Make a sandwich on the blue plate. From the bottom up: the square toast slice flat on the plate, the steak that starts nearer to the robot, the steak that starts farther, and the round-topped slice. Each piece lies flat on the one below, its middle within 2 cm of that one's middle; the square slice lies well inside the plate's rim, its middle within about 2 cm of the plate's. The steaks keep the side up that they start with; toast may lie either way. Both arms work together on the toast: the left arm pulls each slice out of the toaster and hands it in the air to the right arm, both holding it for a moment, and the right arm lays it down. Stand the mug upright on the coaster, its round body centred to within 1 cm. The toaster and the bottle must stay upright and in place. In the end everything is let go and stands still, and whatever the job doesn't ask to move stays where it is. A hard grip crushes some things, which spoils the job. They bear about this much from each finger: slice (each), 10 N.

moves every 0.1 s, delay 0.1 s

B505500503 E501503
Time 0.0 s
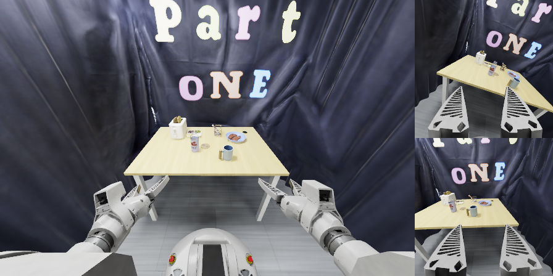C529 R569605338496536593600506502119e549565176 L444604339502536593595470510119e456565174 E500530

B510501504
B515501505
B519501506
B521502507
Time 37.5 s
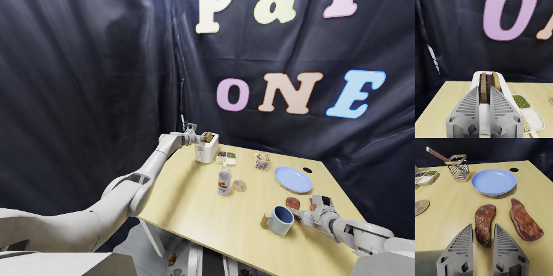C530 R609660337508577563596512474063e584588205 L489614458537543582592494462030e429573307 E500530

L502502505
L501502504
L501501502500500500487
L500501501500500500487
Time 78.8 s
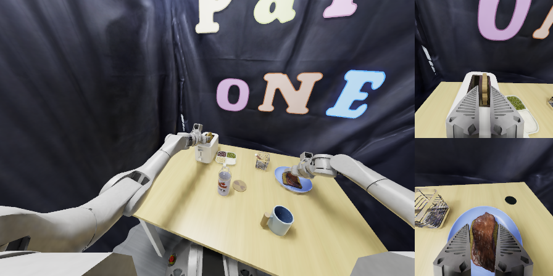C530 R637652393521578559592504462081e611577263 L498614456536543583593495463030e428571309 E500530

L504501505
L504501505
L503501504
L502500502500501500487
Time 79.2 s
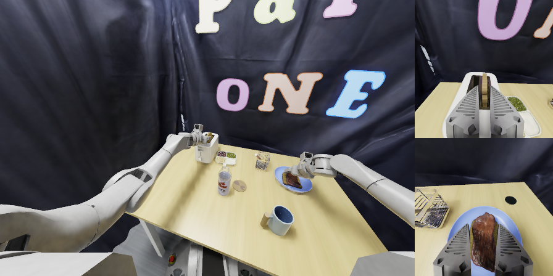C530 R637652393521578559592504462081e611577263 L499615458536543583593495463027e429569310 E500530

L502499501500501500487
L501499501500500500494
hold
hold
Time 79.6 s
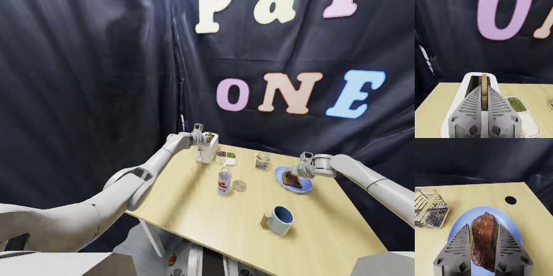C530 R637652393521578559592504462081e611577263 L500614458536543583592495462016e430569310 E500530

hold
L500500500500500500495
L500500500500500500495
hold
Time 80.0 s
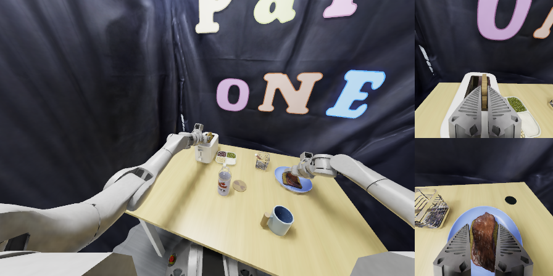C530 R637652393521578559592504462081e611577263 L500614458536543583592495462013e430569310 E500530

hold
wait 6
R499483500 L499491501
R498467500501499501500 L499482501
R485460502505493502539 L497468502
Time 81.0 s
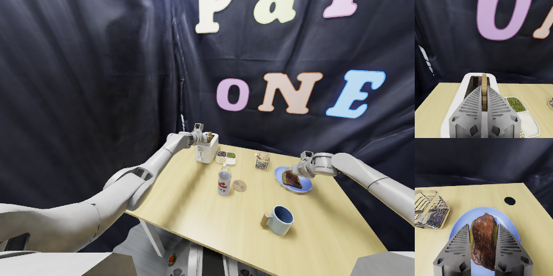C530 R636643394520577561593506463090e614575261 L500610458536543583592495462013e429567311 E500530

R473466501507488503539 L497460502
R464475499509486504522 L497456503
R462478499509485504500 L498456502
R462482498509484503500 L507462494498502498500
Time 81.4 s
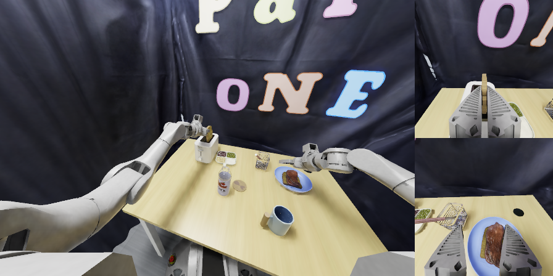C530 R624631396505569572597514480119e617571254 L499596459536543583592495462013e428565312 E500530

R463480499509485503500 L517467485496504496500
R465482498508486504500e501501481 L523480479495505494500
R467482499508486504500e499502485 L527490476494506494500
R476488500506490503500 L520499481495504495500
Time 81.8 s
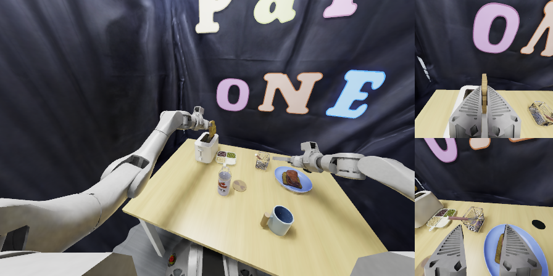C530 R611622397486559580598519503119e619570246 L506587452544546577589486457013e428563314 E500530

R476486500506491503500 L521499480495504495500e506507497
R472479502508489503500 L524499477494505494500
R477483501507491502500 L523500479495505495500
R477484501507490503500 L524499479495505495500
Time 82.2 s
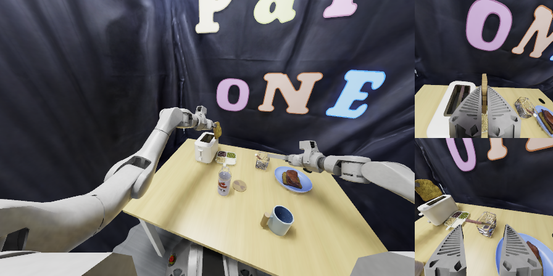C530 R600615397472549582596522520119e619570243 L515586444552547571585476453013e430565313 E500530

R472480502508488504500 L527498475494505494500
R479484502506491503500 L522499479495504495500
R478484502506491502500 L521500480495505495500
R473479503508489503500 L524499477494505494500e500500500
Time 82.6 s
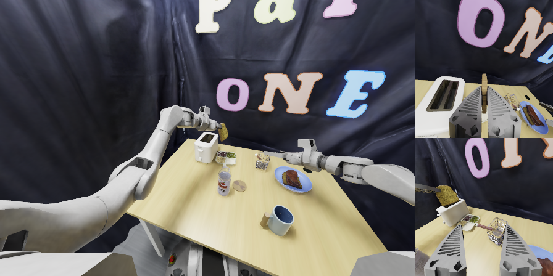C530 R590608398458540581590523536119e618571244 L524585435560548564580466450013e432566313 E500530

R478482503507491502500 L522498480495505495500
R479481504507491502500 L517500482496504496500
R473478503509488503500 L522498478495505495500
R479479504508491503500 L521499480495504496500
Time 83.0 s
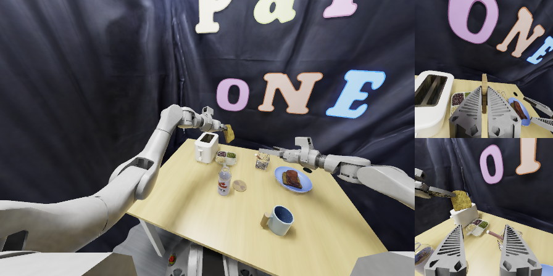C530 R580602399445530578583522551119e618572247 L532584428567548557574458448013e433567313 E500530

R480478505507492503500 L521499480495504495500
R477480503507490503500 L521499479495504495500e498499500
R479479504507491502500 L520500479495504495500e496497501
R489485504505495501500 L506501493497501498500
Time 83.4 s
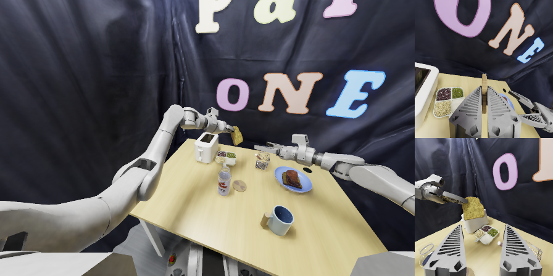C530 R573596400436522573577520561119e616574251 L540583420573546550569450447013e434567312 E500530

R491488503504496502500e494507509 L506500494498501498500
R489490501504495502500e493508509 L510499491498502498500
R489489501504495502500 L510499490497503498500e495495502
R491490502503496501500 L508500491497502498500e492494503
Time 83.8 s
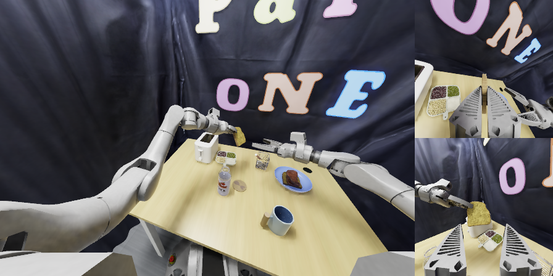C530 R568592400430517570572518567119e614576254 L544583416576546546565446447013e433566313 E500530

R493492502502497501500 L501500498
R494494501502498501500 L502500498499500499500
R495495500502498501500 L505499495
R495496500 L505499495499502498500e493495502
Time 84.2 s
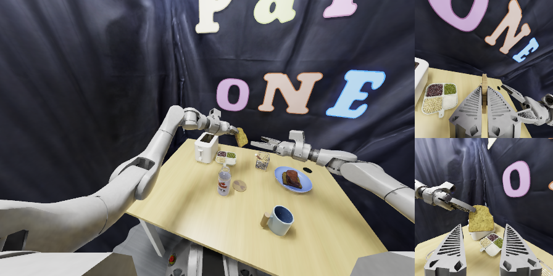C530 R566590401428515568570518570119e613577257 L544583416576546546565445447013e432565313 E500530

R495495500502498500500 L505500495e491493502
R494496500502497500500 L500498499499500499500
R497497500
R499497501
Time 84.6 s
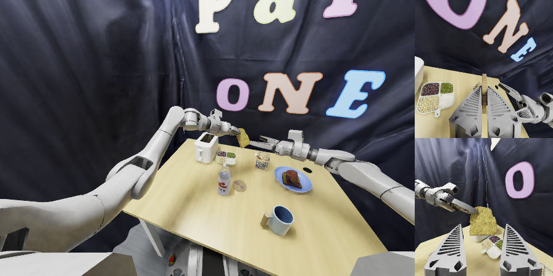C530 R565589401427513567568516572119e613577258 L546582414577545544563444447013e430564314 E500530

Le496497501
Le496497501
L498501502
hold
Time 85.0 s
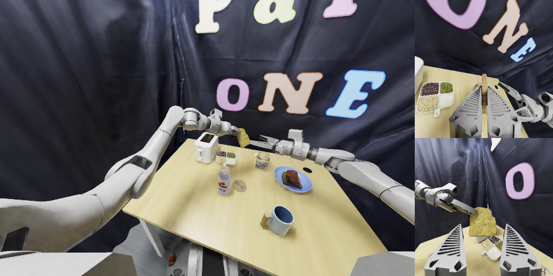C530 R565589401427513567568516572119e613577258 L546582414578545544563443447013e429564314 E500530

hold
hold
hold
hold
hold
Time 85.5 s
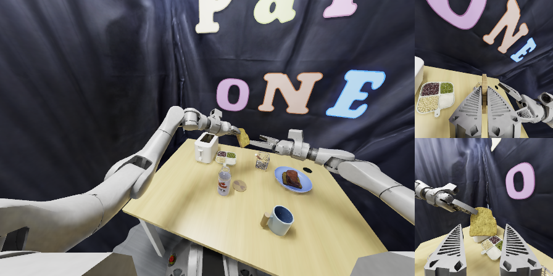C530 R564589401426513566568516572119e612578259 L546582414577545544563443447013e429563314 E500530

hold
R489503510
R480505518
R483499519
R487496517501500501491
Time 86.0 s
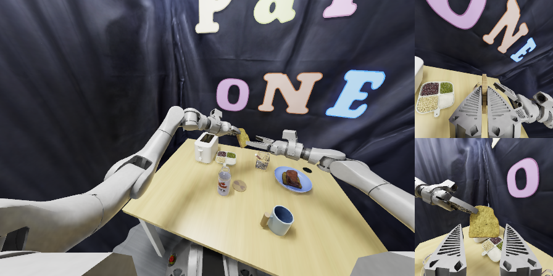C530 R559591405426513566567516572119e610579263 L546582414578545544563443447013e429563314 E500530

R488499515500500500491
R489499513500500500495
R492499511
R495499507
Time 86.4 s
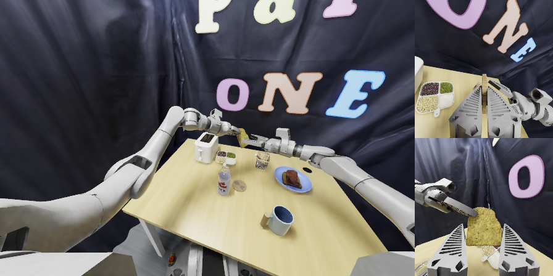C530 R554591410426513565567516573109e607580267 L546582414578545544563443447013e429563314 E500530

R496499506
R496501506
R497501506
R497500505
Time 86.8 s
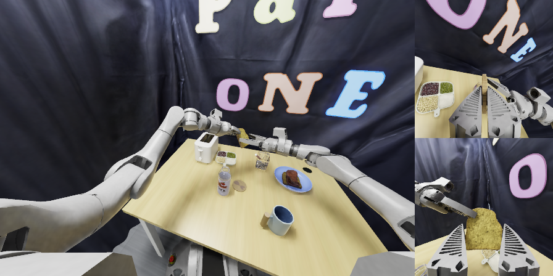C530 R552591412426513565567516573109e606581269 L546582414578545544563443447013e429563314 E500530

R497500505
R497501505
R498500505
R499500503
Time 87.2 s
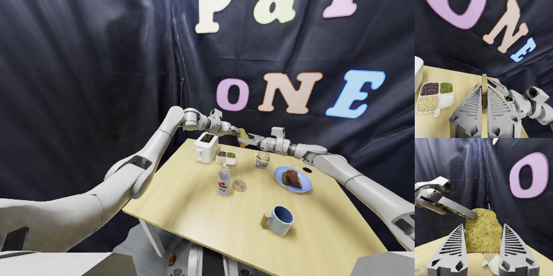C530 R551592414426513565567516573109e605581271 L546582414578545544563443447013e429563314 E500530

hold
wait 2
R501501501500501500494
R500501500500501500494
hold
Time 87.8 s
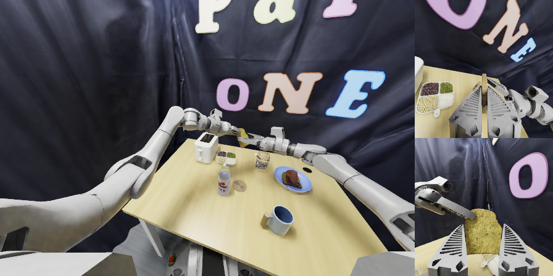C530 R550592414426513566567516572105e604581271 L546583414577545544563443447013e429563314 E500530

hold
hold
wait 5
L500499500500500500518
L500499500500500500518
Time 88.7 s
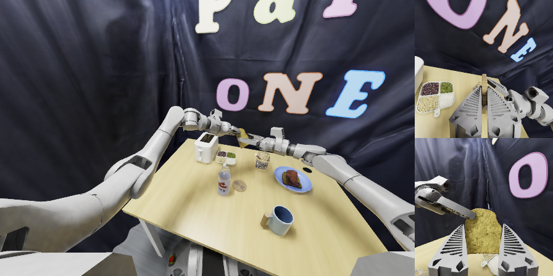C530 R550592414426513566568516572105e604581271 L546583414577545544563443447020e429563314 E500530

L500499500500500500511
hold
hold
hold
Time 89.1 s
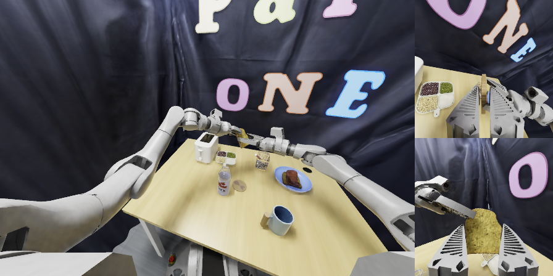C530 R550592414426513566568516572105e604581271 L545581414578545544563443447030e428564313 E500530

hold
L489493494
L477486487
L472485484
L482494489e479497495
R513507497496504499500 L481499488502499503500e475499491
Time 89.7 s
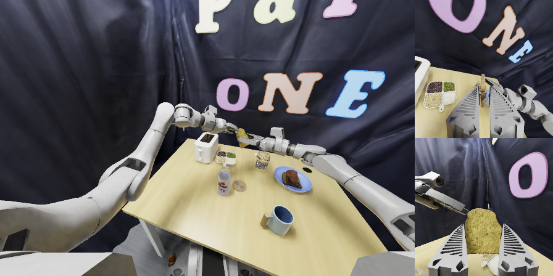C530 R550592414426513566568516572105e606581269 L539576408578545543562442447030e424566310 E500530

R526514494492509497500 L468498490505495505500
R527521491491509497500 L471498486504496504500
R526524488490508497500 L474503482504496505500e474506482
R529524489489509497500 L471504481505495507500e469503479
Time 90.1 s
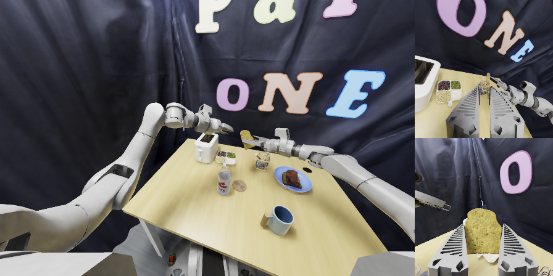C530 R561596412436522573577521561105e610579263 L529574403573547550568450447030e415568305 E500530

R526522490490509496500 L470504485505495507500
R526523489490509496500 L471504484505495506500
R528523488490510497500 L471503482506495506500
R526522489491509497500e503498489 L475504482505495506500e471496478
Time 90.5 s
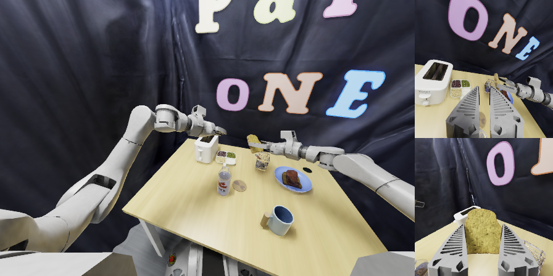C530 R574603409448535578585524546105e614576258 L516575396565548559576461448030e405569297 E500530

R525523489490508497500e502499492 L474505482505495506500e469491478
R527523489490509497500 L468503483506494507500
R525520490491509498500 L472504483504495506500
R526521490490509498500 L487504489502498503500
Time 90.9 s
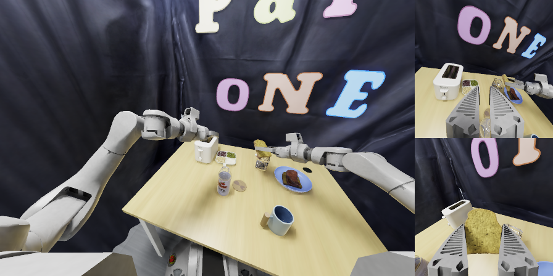C530 R584610405460546579591526531105e615575255 L506575390556549566582471451030e396568290 E500530

R529521490490510497500 L496503496e488490495
R526517491491509497500 Le489487498
R525518491491509497500
R529518491491510497500 L501499499
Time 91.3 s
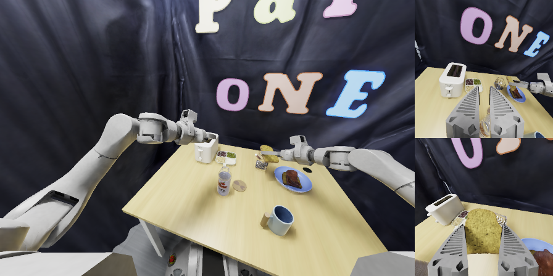C530 R597619401474560576596525513105e616574256 L504576389555549567583473452030e393565287 E500530

R527514493492509497500 L503499498
R528515493491509497500 L502500499e493489500
R530517492491510497500 Le492487500
R526516492492509498500e494505513 L498498502
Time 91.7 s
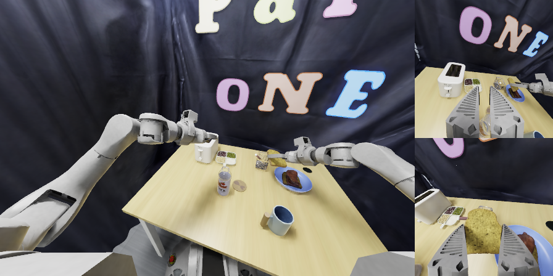C530 R608624399486568572598521498105e615573259 L505576389556549567583472452030e392564287 E500530

R525518492491509498500e493505515
R527518492490510498500
R526515494492509498500 Le494489500
R526514494492509498500 Le493487500
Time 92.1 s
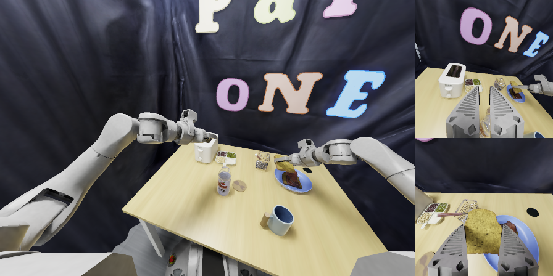C530 R619630395498577564597517483105e613574265 L505576389556549567583472451030e391562287 E500530

R526517493491510498500 L498498501
R523514495492509498500
R512507498496505499500e503492508
R509506498497504499500e506491504
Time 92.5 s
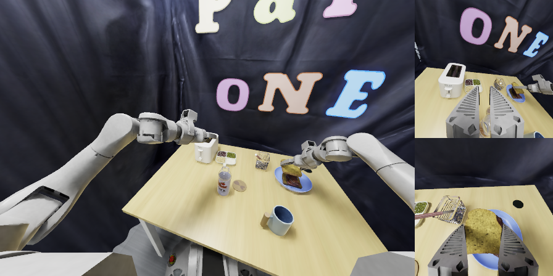C530 R627636392506583555595512471105e611574271 L505576389556549567583472451030e389560287 E500530

R518506497496505498500 Le495489500
R515506497496505499500 Le494489500
R510505498497504499500 L498498502
R506506498497503500500 L500501500
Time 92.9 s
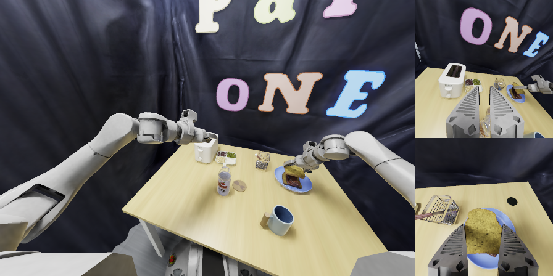C530 R634638391512585551593508464105e612571273 L505576389556549567583472452030e388558287 E500530

R504506498497502500500e504493503
R503504499e505492501
R510499500499502499500 Le496491500
R507502499499502499500 Le495490500
